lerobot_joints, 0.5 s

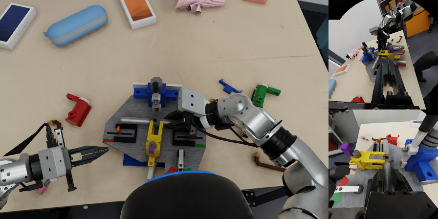R joints -50 -49 37 1 39 28 51, 309 -19 106, 16 85 -50, 98 -18 1, 16. L joints -88 91 -129 -1 -67 -67 -40, 230 124 175, 22 -96 -19, -91 -13 -38, 0. Camera 37 23 696, 46 -5 -89, -11 -99 0
{"right_j1.pos": -49.8, "right_j2.pos": -48.6, "right_j3.pos": 37.3, "right_j4.pos": 1.0, "right_j5.pos": 39.1, "right_j6.pos": 27.5, "right_j7.pos": 50.7, "right_grip.pos": 20, "left_j1.pos": -88.4, "left_j2.pos": 91.5, "left_j3.pos": -129.2, "left_j4.pos": -0.7, "left_j5.pos": -67.1, "left_j6.pos": -66.8, "left_j7.pos": -40.5, "left_grip.pos": 0}

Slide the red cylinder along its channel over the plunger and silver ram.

{"right_j1.pos": -48.3, "right_j2.pos": -49.4, "right_j3.pos": 36.9, "right_j4.pos": -2.1, "right_j5.pos": 39.9, "right_j6.pos": 28.8, "right_j7.pos": 49.2, "right_grip.pos": 0, "left_j1.pos": -88.4, "left_j2.pos": 91.5, "left_j3.pos": -129.2, "left_j4.pos": -0.7, "left_j5.pos": -67.1, "left_j6.pos": -66.8, "left_j7.pos": -40.5, "left_grip.pos": 0}
